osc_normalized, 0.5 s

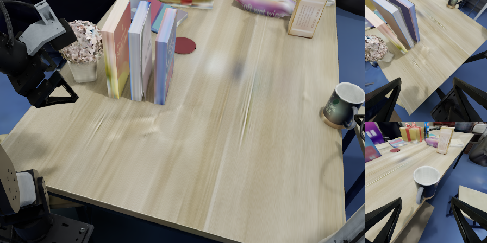R 459 -404 112, 71 53 -45, 60 -80 1, 97. L 190 253 246, 49 -42 -76, -64 -77 0, 98. Camera -230 -61 696, 66 12 -75, 26 -96 8

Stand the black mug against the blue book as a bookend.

[0.001, 0.001, 0.000, 0.000, 0.000, 0.000, -1.00, 0.000, 0.000, 0.000, 0.000, 0.000, 0.000, -0.99]
